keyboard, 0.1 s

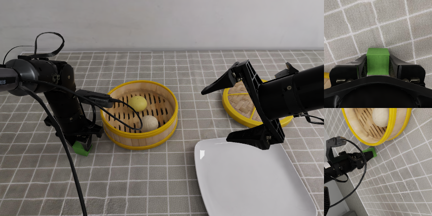R 108 309 284, -70 65 29, 50 74 -45, 95. L -211 498 352, 0 100 -3, -96 0 26, 31. Camera 532, 0 72 69, 100 0 0

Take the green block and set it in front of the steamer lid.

R> a2 f2 w1 k3 e2 j1 x2 L> d11 r18 s2 l3 x16
